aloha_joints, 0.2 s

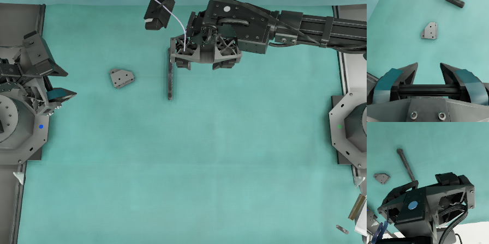R joints -17 20 -6 0 72 73, 133 -28 121, 1 2 -100, 1 -100 -2, 52. L joints 27 -53 71 1 39 -2, 89 298 103, 25 -48 -84, -89 -46 0, 51. Camera -150 13 786, 21 0 -98, 1 -100 0
[0.464, -0.930, 1.240, 0.014, 0.676, -0.027, 0.78, -0.289, 0.353, -0.105, 0.006, 1.254, 1.273, 0.79]

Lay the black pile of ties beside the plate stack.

[0.464, -0.930, 1.240, 0.014, 0.676, -0.027, 0.80, -0.291, 0.256, 0.018, 0.004, 1.242, 1.269, 0.80]
